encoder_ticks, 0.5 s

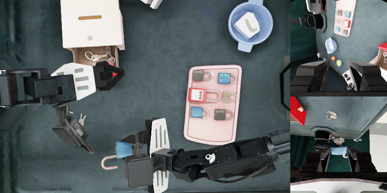R joints 18 9 9 -39 28 45, -133 63 195, 2 80 -60, -100 -2 -7, 35. L joints 0 -24 27 11 39 79, 29 80 260, 12 -74 -66, -5 66 -75, 38. Camera -2 16 869, -2 0 -100, -1 -100 0
2255,2146,2149,1600,2366,2561,35,2053,1779,2356,2173,2496,2949,38

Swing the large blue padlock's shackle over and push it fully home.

2134,1923,2434,1378,2208,2787,0,1922,1766,2447,2236,2303,2858,38
